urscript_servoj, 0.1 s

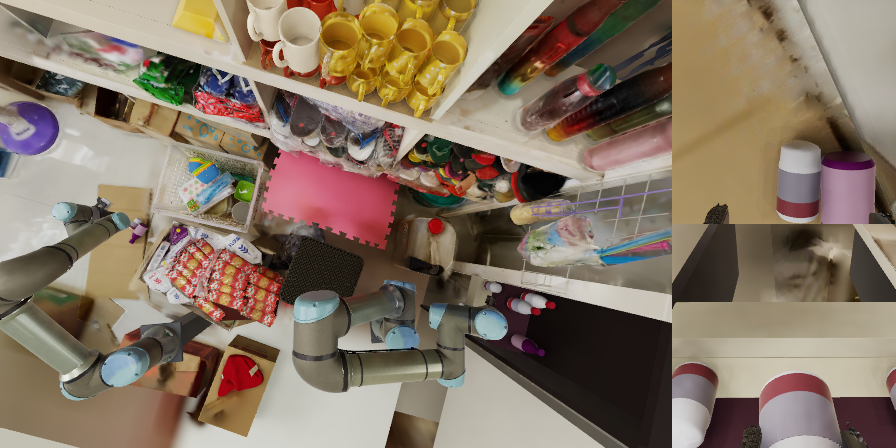R joints -6 -135 145 -129 -98 13, 67 -785 619, -17 -47 -87, 94 -35 0, 38. L joints 107 -31 96 -156 -87 -122, 562 798 173, 0 5 -100, -65 -76 -4, 67. Camera 372 -226 1601, 6 -5 -100, -8 -100 4
servoj([-0.0966, -2.3583, 2.5307, -2.2584, -1.7075, 0.2352]) # right
rq_move(144) # right
servoj([1.8611, -0.5495, 1.6775, -2.7192, -1.5219, -2.1370]) # left
rq_move(60) # left

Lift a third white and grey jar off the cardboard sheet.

rq_move(254) # right
servoj([1.9038, -0.3931, 1.6118, -2.7921, -1.5493, -2.0673]) # left
